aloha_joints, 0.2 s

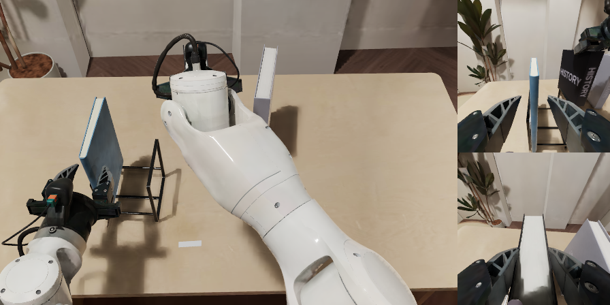R joints -26 -90 38 -54 67 38 -40, 710 48 247, 82 15 -56, 18 -98 0, 46. L joints 91 -52 -67 -117 -42 17 37, 519 219 190, 97 3 -22, 3 -100 0, 44. Camera 90 -61 831, 61 5 -79, 8 -100 0
[1.591, -0.906, -1.172, -2.038, -0.730, 0.293, 0.647, 0.52, -0.452, -1.574, 0.658, -0.944, 1.171, 0.671, -0.700, 0.55]

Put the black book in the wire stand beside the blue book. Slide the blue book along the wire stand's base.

[1.676, -0.856, -1.225, -2.178, -0.761, 0.333, 0.696, 0.53, -0.402, -1.585, 0.715, -1.002, 1.217, 0.744, -0.779, 0.00]
